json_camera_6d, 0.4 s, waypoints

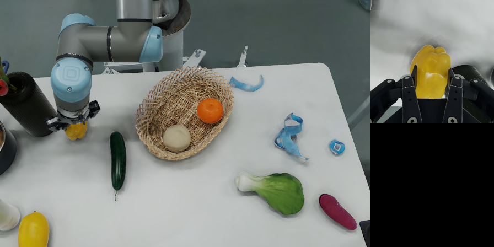R -310 2 917, -29 30 91, -84 37 -40, 48. Camera 858, 1 -47 -88
{"arm": {"position": [-0.310, 0.002, 0.917], "rotation": [0.451, 0.880, -0.146, -0.842, 0.366, -0.395], "gripper": 0.048}}

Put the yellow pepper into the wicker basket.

{"arm": {"position": [-0.200, -0.024, 0.838], "rotation": [0.452, 0.879, -0.152, -0.842, 0.365, -0.397], "gripper": 0.011}}
